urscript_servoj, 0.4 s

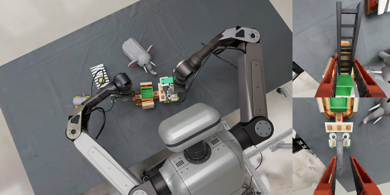R joints 49 148 -46 3 -89 37, 326 -132 230, 5 1 -100, 91 -42 4, 31. L joints -34 159 -75 8 88 -150, 423 95 135, 0 -1 -100, 91 -41 1, 31. Camera 151 139 1281, 18 -10 -98, -49 -87 0
servoj([0.8468, 2.5867, -0.8068, 0.0508, -1.5473, 0.6396]) # right
rq_move(175) # right
servoj([-0.5979, 2.7668, -1.3128, 0.1458, 1.5345, -2.6102]) # left
rq_move(175) # left

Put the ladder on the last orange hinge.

rq_move(178) # right
servoj([-0.5868, 2.7698, -1.3127, 0.1589, 1.5432, -2.6133]) # left
rq_move(207) # left
